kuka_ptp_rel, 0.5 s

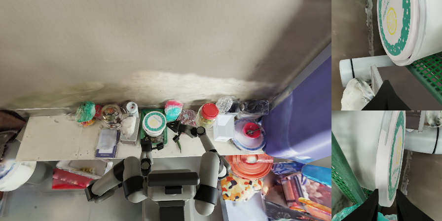R joints 0 29 -18 -95 -81 -50 4, 443 -14 111, 36 90 -25, 9 24 97, 19. L joints 13 63 -58 -145 -70 63 1, 349 133 156, 94 0 -34, -34 0 -94, 0. Camera -90 35 1350, 46 -3 -89, -4 -100 1

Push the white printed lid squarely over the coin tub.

R: PTP_REL {A1 1.05, A2 -3.72, A3 2.29, A4 0.54, A5 -2.13, A6 -2.23, A7 -1.62}
R: GRIP(20.0)
